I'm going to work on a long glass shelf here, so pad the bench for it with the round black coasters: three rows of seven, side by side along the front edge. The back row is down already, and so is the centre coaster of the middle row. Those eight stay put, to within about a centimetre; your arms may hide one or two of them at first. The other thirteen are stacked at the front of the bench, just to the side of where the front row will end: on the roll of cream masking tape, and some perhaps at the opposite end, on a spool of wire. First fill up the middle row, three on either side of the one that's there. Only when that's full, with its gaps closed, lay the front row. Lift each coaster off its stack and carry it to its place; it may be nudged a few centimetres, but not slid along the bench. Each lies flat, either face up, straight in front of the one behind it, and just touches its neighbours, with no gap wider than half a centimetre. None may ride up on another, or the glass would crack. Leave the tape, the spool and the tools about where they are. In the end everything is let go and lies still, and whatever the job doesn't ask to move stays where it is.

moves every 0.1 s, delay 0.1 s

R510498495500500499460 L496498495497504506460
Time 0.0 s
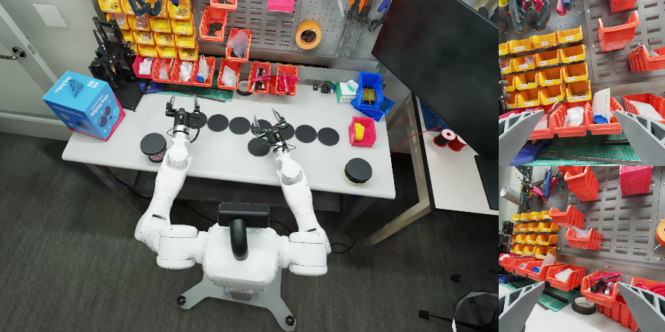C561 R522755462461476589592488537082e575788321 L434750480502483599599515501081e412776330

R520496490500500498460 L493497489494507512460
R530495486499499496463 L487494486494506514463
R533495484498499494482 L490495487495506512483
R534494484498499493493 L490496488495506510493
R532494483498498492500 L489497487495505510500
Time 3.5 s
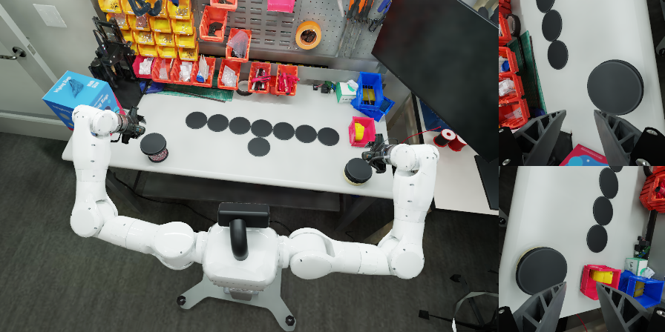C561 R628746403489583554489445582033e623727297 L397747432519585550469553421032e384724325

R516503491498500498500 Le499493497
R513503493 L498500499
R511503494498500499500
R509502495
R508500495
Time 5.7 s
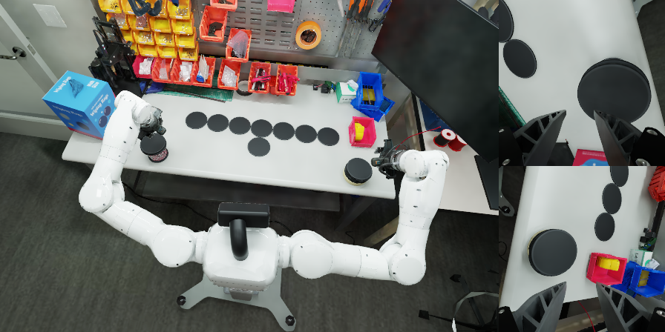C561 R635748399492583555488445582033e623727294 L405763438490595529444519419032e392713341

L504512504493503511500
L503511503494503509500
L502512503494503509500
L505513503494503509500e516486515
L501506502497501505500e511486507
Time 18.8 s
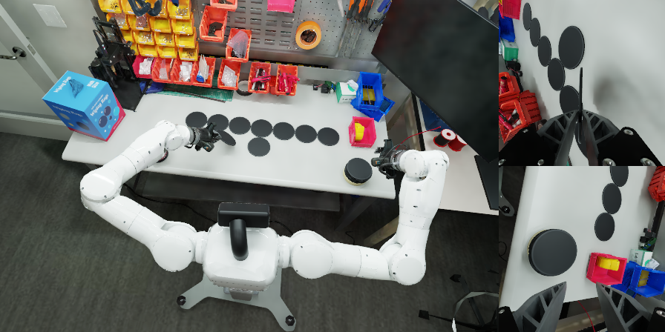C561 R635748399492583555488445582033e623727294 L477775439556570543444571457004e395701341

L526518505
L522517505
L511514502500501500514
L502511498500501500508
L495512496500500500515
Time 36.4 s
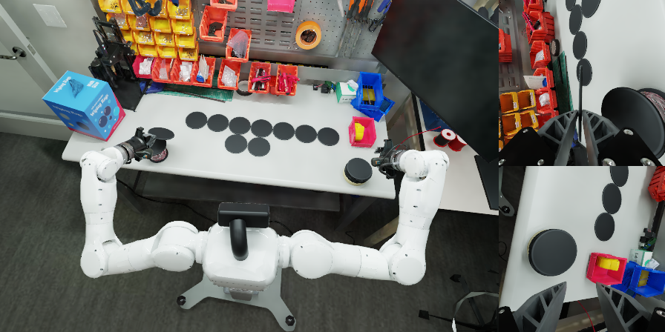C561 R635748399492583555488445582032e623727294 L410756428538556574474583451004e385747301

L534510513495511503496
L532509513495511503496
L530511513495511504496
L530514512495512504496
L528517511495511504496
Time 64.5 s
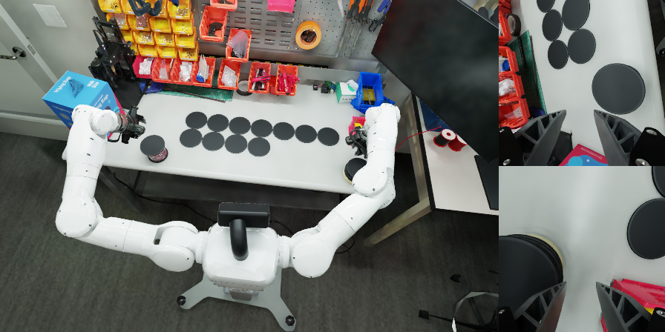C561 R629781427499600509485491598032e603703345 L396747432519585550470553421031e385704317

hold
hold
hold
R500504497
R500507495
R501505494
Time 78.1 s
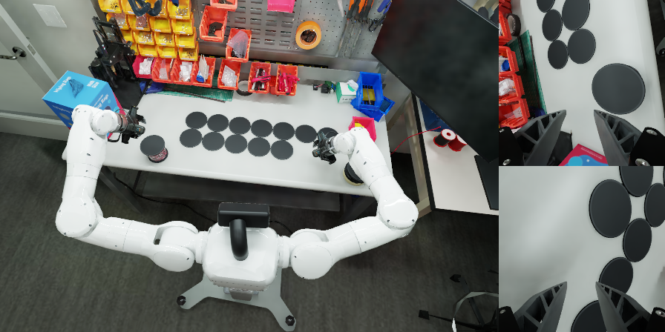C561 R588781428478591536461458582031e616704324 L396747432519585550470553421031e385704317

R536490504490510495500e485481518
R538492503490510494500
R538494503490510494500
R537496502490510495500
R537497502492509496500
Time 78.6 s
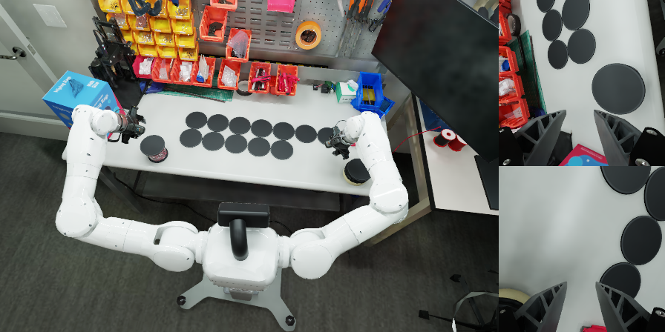C561 R606778427491598520474478594031e609699333 L396747432519585550470553421031e385704317

R538498502493508496500
R535500501493507496500
R521499502496504497500
R517501502498502499500e489499512
R517502501498502500500e490500511
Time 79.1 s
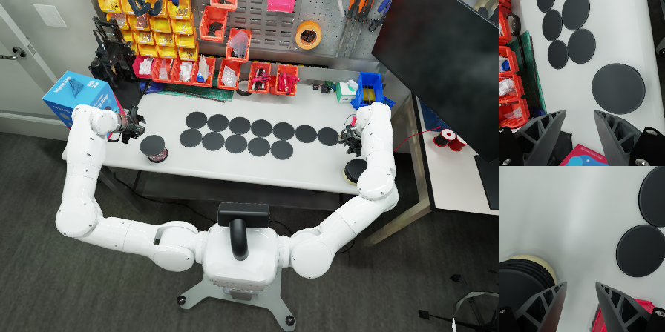C561 R619778427496599511482488598031e604699342 L396747432519585550470553421031e385704317

R522502501498503498500
R516502501
R509500501
R505502501
R503503502
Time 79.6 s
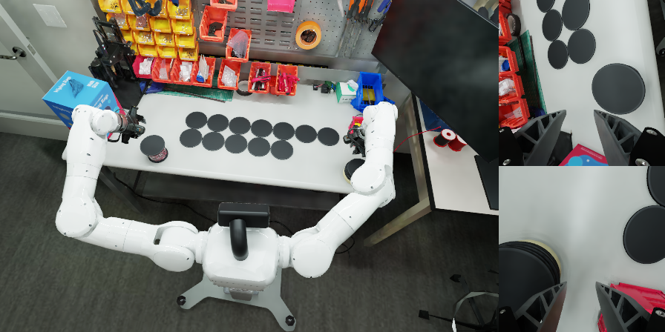C561 R627780427499600509484491598031e601701346 L396747432519585550470553421031e385704317

R504504502500500500500e495500505
R504503502e494499505
R507503500
R506504501
R502502502
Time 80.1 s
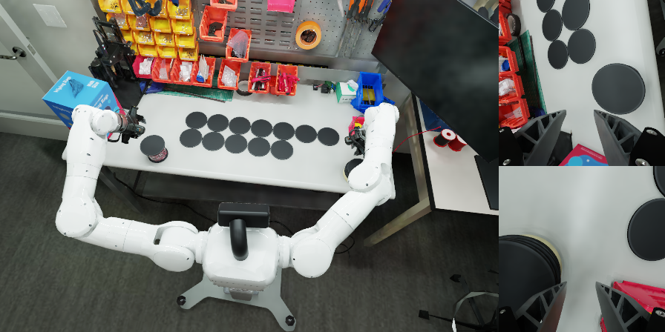C561 R629782427499600508484492598031e600701347 L396747432519585550470553421031e385704317

hold
R499498502
R499499501
R499499501
R499499501
R499498501
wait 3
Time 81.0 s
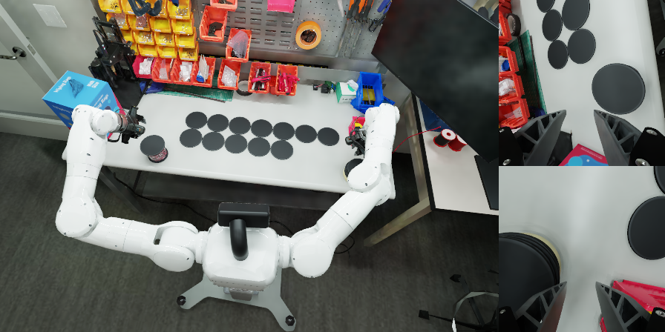C561 R630782427499600509484491598031e600702347 L396747432519585550470553421031e385704317

hold
R500503498
R500506495
R502505493
R502502492
R503500491
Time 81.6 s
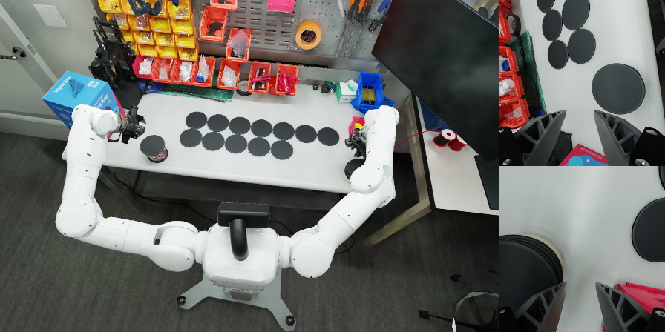C561 R629784425498600509484491598031e602700345 L396747432519585550470553421031e385704317

R503500489
R504500487
R504501486e504489489
R504501487e503489490
R505501485
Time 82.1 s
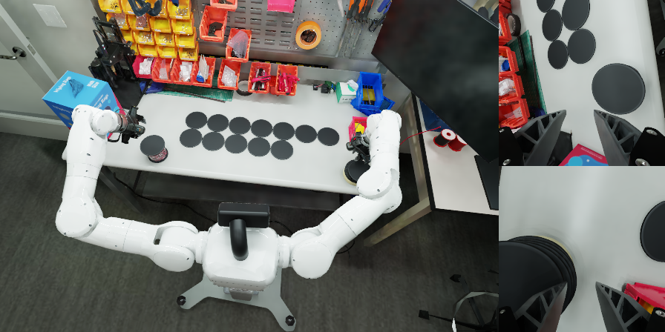C561 R630784420498600509484490598031e606697337 L396747432519585550470553421031e385704317

R503494491506500500500
R502486495513501502500
R502486486513500504500
R503491476511500503500
R504494470513500503500
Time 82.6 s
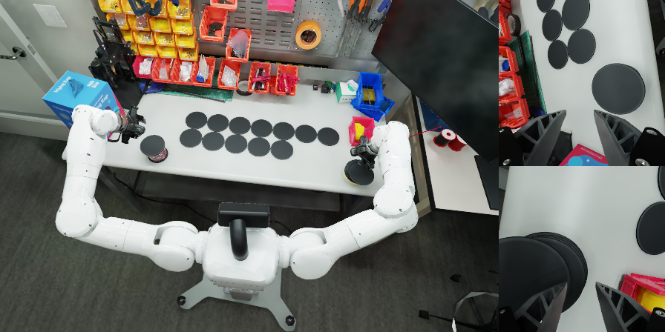C561 R633780413498597525485475596031e614697319 L396747432519585550470553421031e385704317

R506492471513501504500
R496495482511500505500
R495493489512498503500
R497495488511499503500
R506494475513501503500e484462456
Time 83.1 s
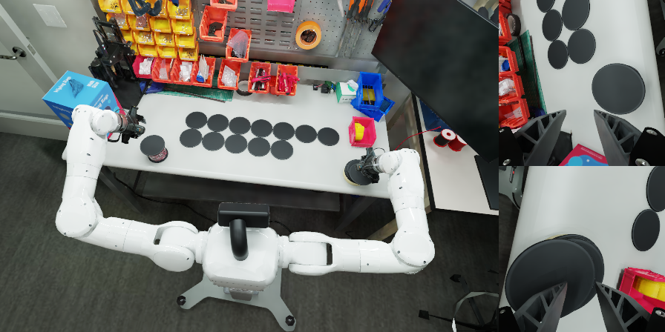C561 R632777404492589545485455588031e619704293 L396747432519585550470553421031e385704317

R511495465516501503500e478459449
R514497457516502502500
R511503459513502503500
R508507462511501503500
R506518476507501502500
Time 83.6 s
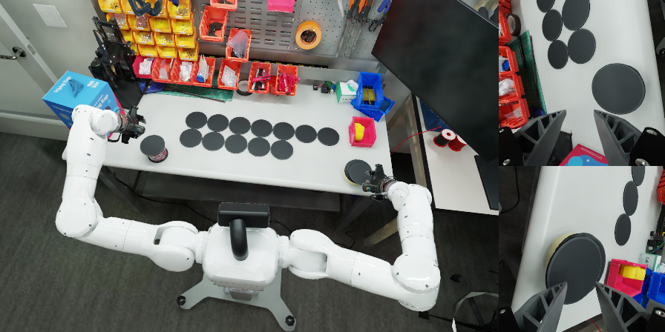C561 R635775388489573568487431572031e611693275 L396747432519585550470553421031e385704317

R503527488503501501500
R499524502
R497518510
R499512513
R499511511
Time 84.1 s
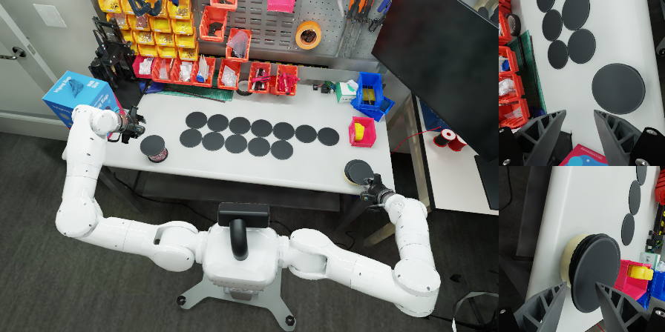C561 R635784389489570570489429569031e612696273 L396747432519585550470553421031e385704317

R501507505500500500494
R501503501499500500494
R503490499499501499490
R501479499500501499493
R501472503500500499490
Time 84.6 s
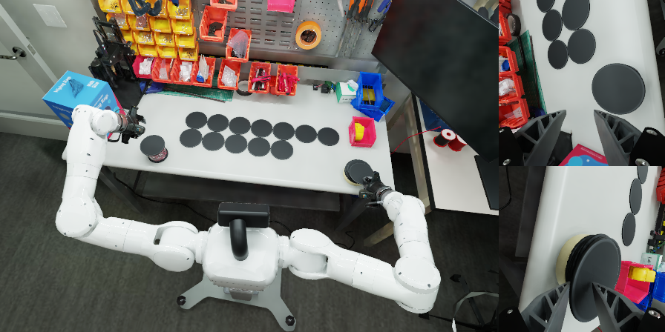C561 R635782391489571570489429570021e613696274 L396747432519585550470553421031e385704317

R500471506500500500493
R500472510501500500491
R501476510500500499494
R500482510500500499487
R500486510500500499490
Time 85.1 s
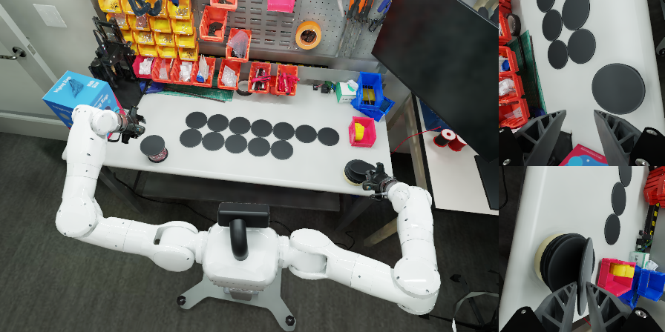C561 R634769395489570570489429570006e611694273 L396747432519585550470553421031e385704317

R501490505500500500495
R502489502
R502485499
R502479500
R503485500
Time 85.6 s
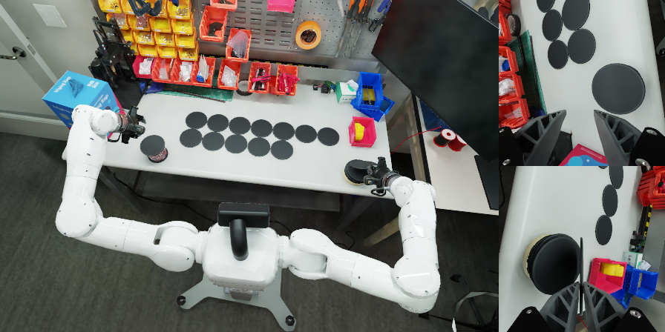C561 R633763397488571570489429570004e611694274 L396747432519585550470553421031e385704317

R503494500
R502501498
R502501499
R502501499
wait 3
R487500507500499500497
R474500514500497500497
R468500517500496500497
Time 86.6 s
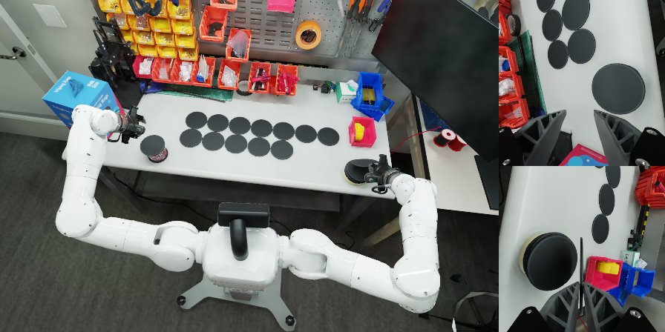C561 R630761399488571570488429570004e612693275 L396747432519585550470553421031e385704317

R468500517500494500497
R466500518500491500497
R466501519500491500497
R466502519500490500497
R466503519500488500497
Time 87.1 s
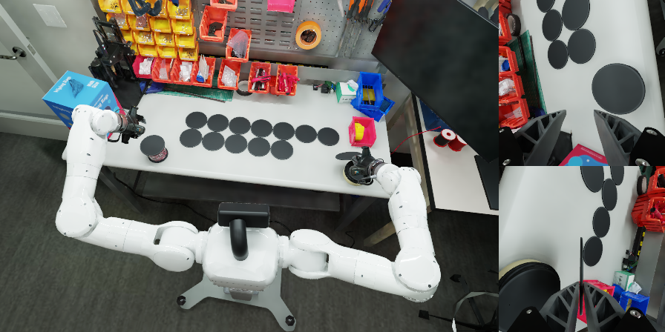C561 R615762408480571567478430568004e616698281 L396747432519585550470553421031e385704317

R468504518500488501497
R469506519501489501497
R468509519501489500497
R468509518500489501497
R469511517500490501497
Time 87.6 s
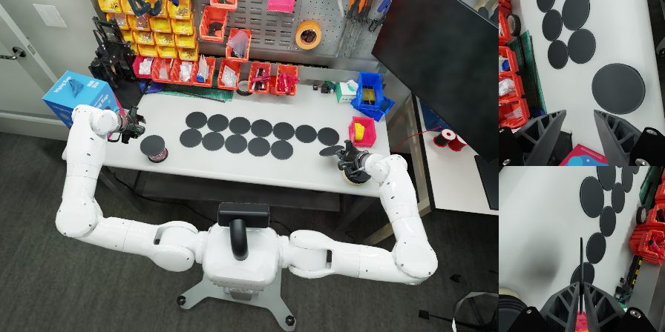C561 R600766417466572561465430563004e621710292 L396747432519585550470553421031e385704317

R470514518501491501497
R470516516501491501497
R471517516501493502497
R471518517501496502497
R472517516501497501497
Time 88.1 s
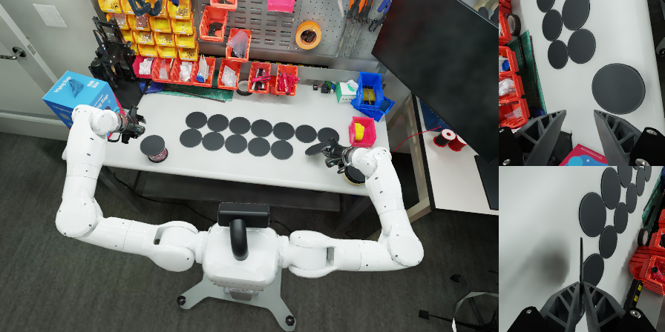C561 R587776425459572557457430557004e623728303 L396747432519585550470553421031e385704317

R476515514
R480515512
R489512505500500501514
R497508499500500501509
R503511496500500500515
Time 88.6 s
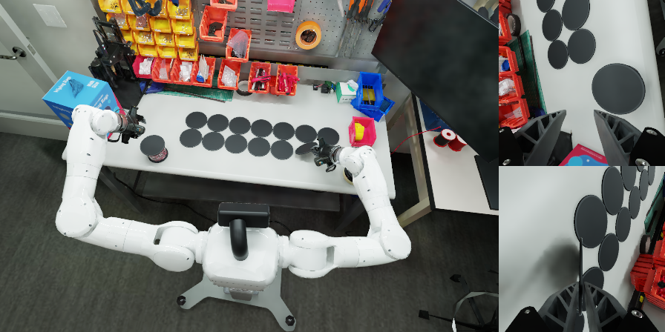C561 R580782429457570557457429556013e621737309 L396747432519585550470553421031e385704317

R505515493499500500509
R504519492499499500516
R504521493500499500511
R503515495499500500507
R503514496
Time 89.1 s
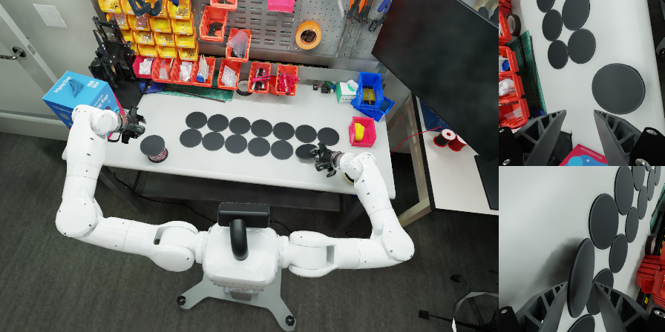C561 R582790427457571556457429556031e622735306 L396747432519585550470553421031e385704317

R502512498
R502514497
R501511497
R502508497
R502507497
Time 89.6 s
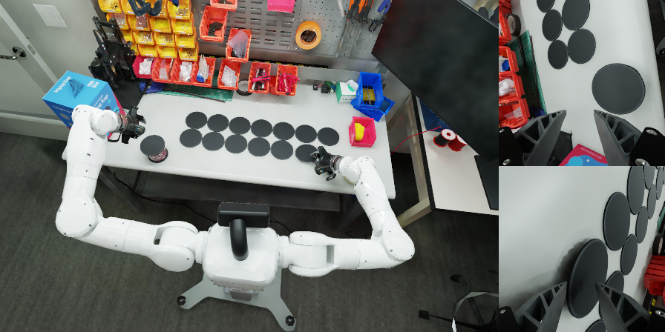C561 R583795426457571556457429556031e622735306 L396747432519585550470553421031e385704317

R502505498
R503504496496500496500
R505502494493500493500
R503499496492500493500
R500499499496500497500
